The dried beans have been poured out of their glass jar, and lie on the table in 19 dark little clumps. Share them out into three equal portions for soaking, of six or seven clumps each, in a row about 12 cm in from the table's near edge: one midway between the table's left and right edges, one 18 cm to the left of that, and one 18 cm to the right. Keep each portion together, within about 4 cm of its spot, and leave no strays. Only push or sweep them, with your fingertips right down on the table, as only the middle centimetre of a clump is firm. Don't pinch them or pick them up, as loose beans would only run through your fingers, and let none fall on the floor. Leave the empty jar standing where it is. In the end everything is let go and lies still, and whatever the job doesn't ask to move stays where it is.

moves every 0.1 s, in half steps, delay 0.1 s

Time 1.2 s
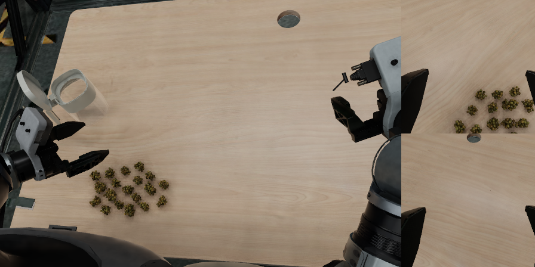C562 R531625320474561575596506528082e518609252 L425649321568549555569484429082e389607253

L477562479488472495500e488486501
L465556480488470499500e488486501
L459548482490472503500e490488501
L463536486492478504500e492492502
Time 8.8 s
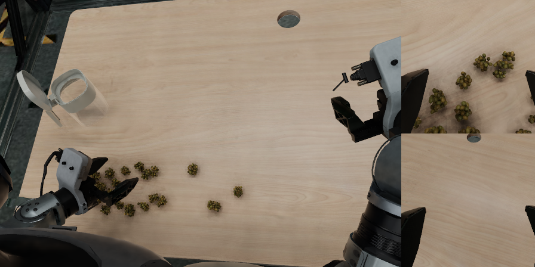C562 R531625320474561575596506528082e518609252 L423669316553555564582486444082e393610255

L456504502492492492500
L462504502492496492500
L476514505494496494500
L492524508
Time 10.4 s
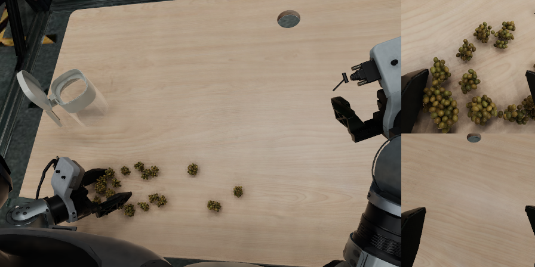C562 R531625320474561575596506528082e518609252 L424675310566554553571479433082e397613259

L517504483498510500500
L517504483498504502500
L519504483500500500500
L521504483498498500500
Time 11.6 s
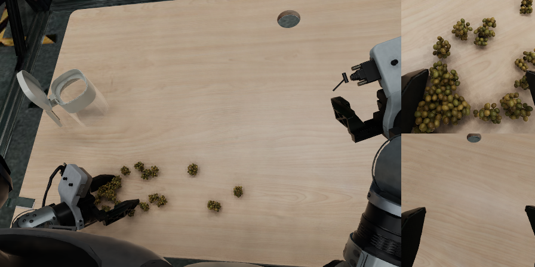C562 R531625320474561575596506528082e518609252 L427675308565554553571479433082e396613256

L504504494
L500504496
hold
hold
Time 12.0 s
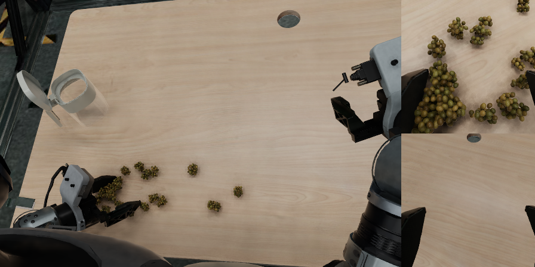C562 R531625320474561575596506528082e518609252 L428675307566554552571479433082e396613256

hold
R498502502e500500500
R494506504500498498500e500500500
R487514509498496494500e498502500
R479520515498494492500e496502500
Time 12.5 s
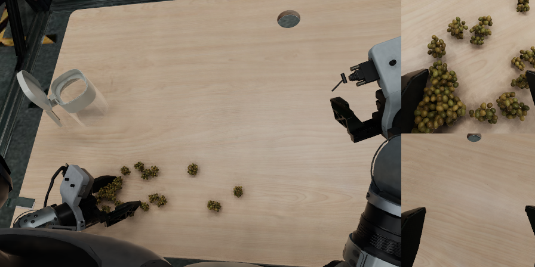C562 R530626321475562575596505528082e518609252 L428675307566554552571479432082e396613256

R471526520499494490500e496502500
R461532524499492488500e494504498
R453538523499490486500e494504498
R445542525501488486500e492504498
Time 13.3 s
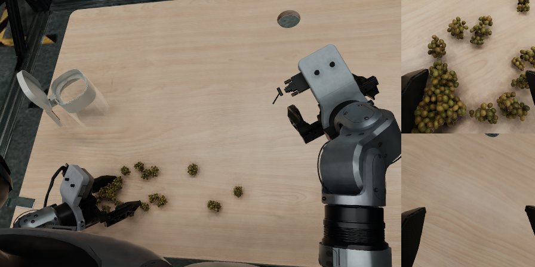C562 R514640328478566572592488538082e516610251 L428675307566554552571479432082e396613256

R406548503507488490500e488506493
R402546497506488492500e488506493
R400546489506490496500e488506493
R401542481506492498500e488506493
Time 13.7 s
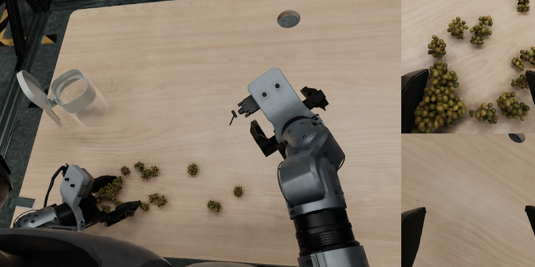C562 R498648328478564573588481544082e514611250 L428675307566554552571479432082e396613256

R403542471504494498500e488506491
R406538463504496500500e488506491
R412536455e489506489
R417532449e489506489
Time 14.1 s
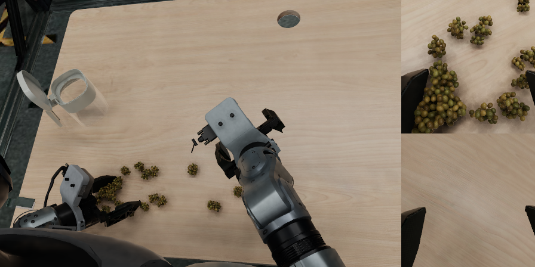C562 R483655322477563574587478545082e512612249 L428675307566554552571479432082e396613256

R425528446e489504489
R433524446e490504491
R443522447e490504491
R451518449498500502500e490504491
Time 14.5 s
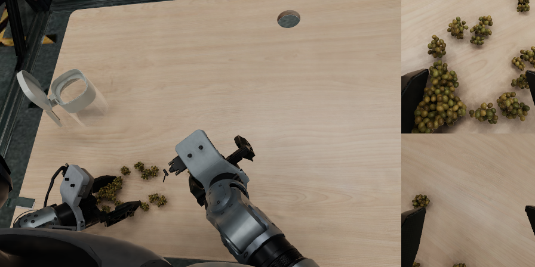C562 R472659314477562575586478545082e511613247 L428675307566554552571479432082e396613256

R459514452e492504494
R464512460498502502500e492502496
R472508468e494502496
R481506477e494502496
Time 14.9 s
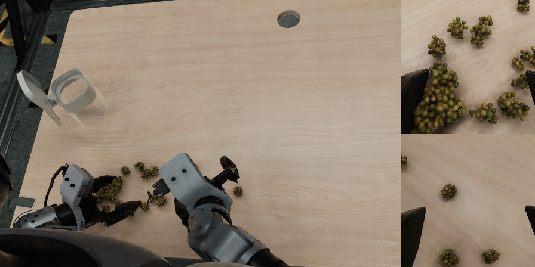C562 R467662307478563575587478544082e510613246 L428675307566554552571479432082e396613256

R487502487e496502498
R490502491
R492500494
R494500496
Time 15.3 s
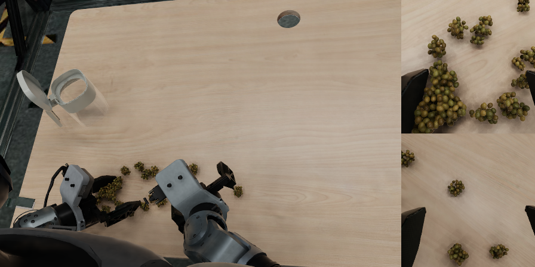C562 R467662306478563575587478544082e510613246 L428675307566554552571479432082e396613256

R492500496
R492500496
R494500496
R496500498
hold
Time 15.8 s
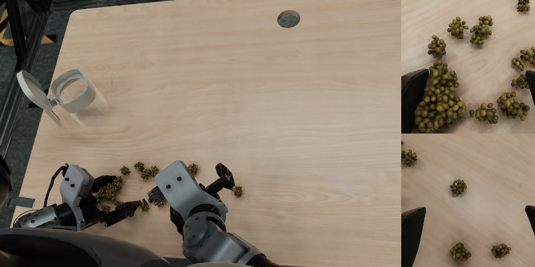C562 R466662305477563574587478545082e510613245 L428675307566554552571479432082e396612256

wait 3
R519520489506504502500 L494488504
R537540478514510505500 L488478507
R533534484514508505500 L489478511
R525530489514504503500 L491464518506498496500
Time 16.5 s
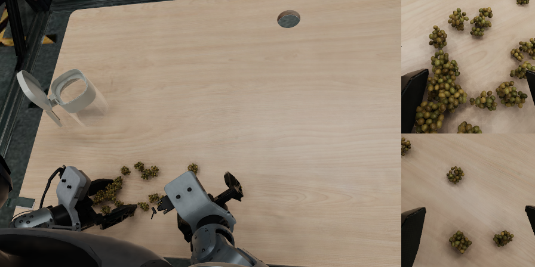C562 R470667302480559578590479539082e509613243 L426675306566557550570478433082e393611255

R521530489512504505500 L489456517506498498500
R516538493508502502500 L488460529512488507500
R506534502 L496474542517480515500
R502532508 L497484548521474519500
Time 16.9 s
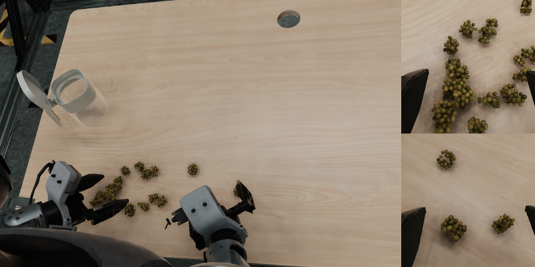C562 R472672302479554581591480536082e507614242 L423671308560558555576483437082e390608254

R504530506 L493488548523474523500
R516522509498502496500 L493490546523474525500
R527512512498506496500 L493490546523476525500
R547504515498514498500 L494492544523476525500
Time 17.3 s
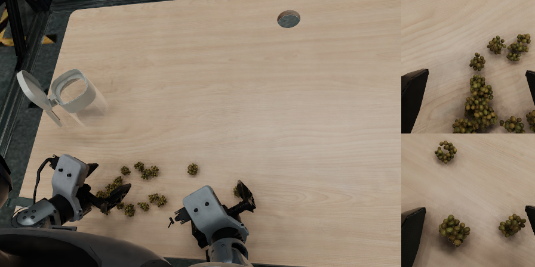C562 R473675304481554582591479535082e505615244 L421671315539560570586502449082e392610253

R565504514498520498500 L496494544523476525500
R573504514500522498500 L496496536519480521500
R574504510500522500500 L494496528515484517500
R578504506498522500500 L499506522510492509500
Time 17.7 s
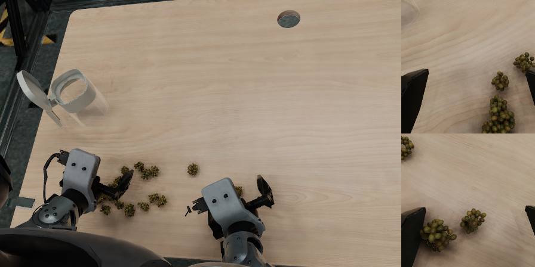C562 R484675306491554584595479524082e506614244 L420672321521557579591519462082e396613254

R578504504498524500500 L505514520506498502500
R578502502498524498500 L507518518
R578502500498524498500 L507518514506502498500
R580504498498522498500 L521506511506504498500
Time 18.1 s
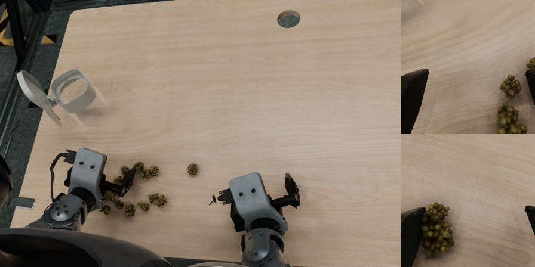C562 R496675307502554584597479511082e509613243 L420676323519556581591520465082e400615257

R580504496498522500500 L534500510
R581504492498522498500 L554500499
R583504491498522498500 L572498496
R569502492498516498500 L581498490500508500500
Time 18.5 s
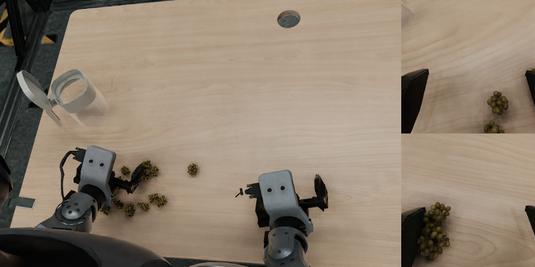C562 R508675307512554583598480499082e511612242 L427676324518554582592521466082e404617258

R559502491498510498500 L583498491500510500500
R537490490498506498500 L583498491500510500500
R521478491 L583500489500512500500
R492464494 L583498489500512500500
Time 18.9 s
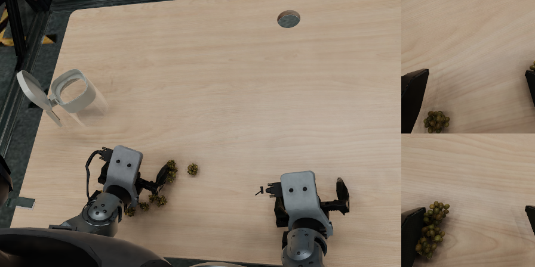C562 R515674305516555582598479495082e514611241 L440676323521555581590521462081e409618259

R474458497 L583498489502514500500
R478472497 L581498488502516502500
R492488500 L581500488500520502500
L581500486500524500500
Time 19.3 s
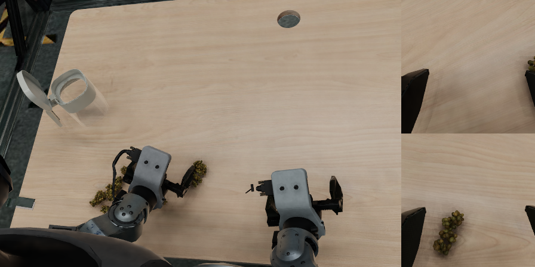C562 R511669305516554582598480495082e516609238 L453676322526555579587522456081e415620261

R506500498 L583500485500528500500
R506500498 L581500484500534500500
R506500498 L577500484500540500500
R506502498 L563500481500532500500
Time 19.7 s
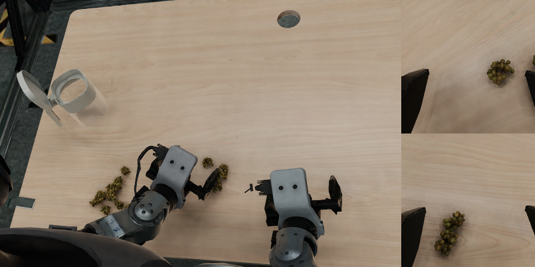C562 R511669305516555582598479495082e516609238 L465676321539555574579522442081e420620263

R506500500 L551500481500522500500
R504500500 L531488484500514500500
L513474489500508500500
L494458498502506498500
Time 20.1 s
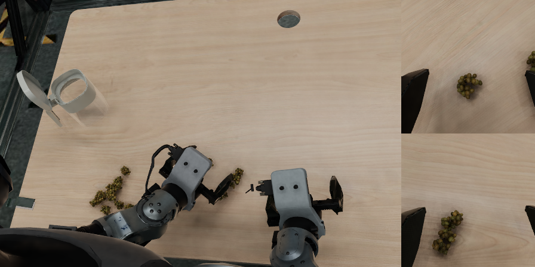C562 R511669305517555582598479495082e516609238 L469676318544557569573522435081e419619264

L486448507502504496500
L481450511504488492500
L475464509505474490500
L463476510504462492500
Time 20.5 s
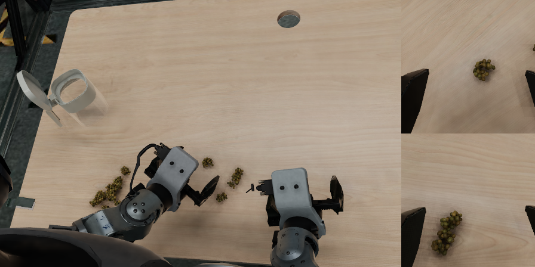C562 R511669305517555582598479494082e516609238 L462672317539558571576522439081e413619260

L459476512504460494500
L457478512504458494500
L459478512506460494500
L457482512506460494500
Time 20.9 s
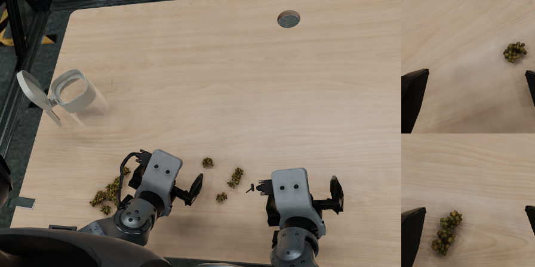C562 R511669305517555582598479494082e516609238 L453671316520559578589523460081e413619255

L455482510506460494500
L455482510506458494500
L455482510506458494500
L455484512506458494500
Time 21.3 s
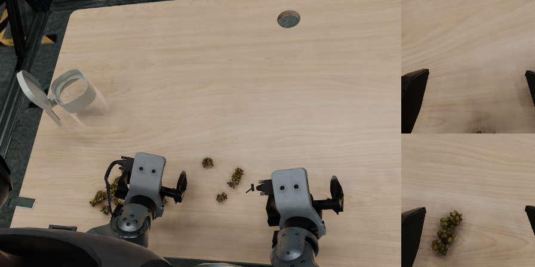C562 R511669305517555582598479494082e516609238 L443671316500559581596524483081e414620251

L453486509506458494500
L454488507504458494500
L452490505504458496500
L450490505504458496500
